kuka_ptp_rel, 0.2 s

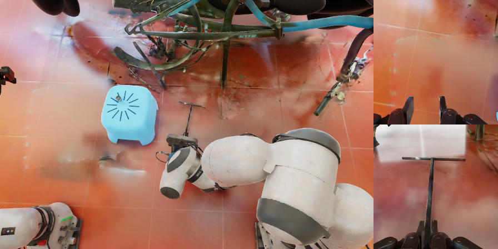R joints 51 27 12 -131 -91 128 150, 376 -69 47, 76 -13 -63, -17 -99 0, 12. L joints 3 -19 9 -136 2 129 2, 489 578 333, 21 3 -98, 14 -99 0, 36. Camera 85 -87 1034, 33 1 -94, 2 -100 -1

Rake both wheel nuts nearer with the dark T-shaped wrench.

R: PTP_REL {A1 -0.23, A2 -1.65, A3 0.19, A4 -0.79, A5 0.88, A6 0.18, A7 -1.11}
R: GRIP(0.0)
L: GRIP(36.0)
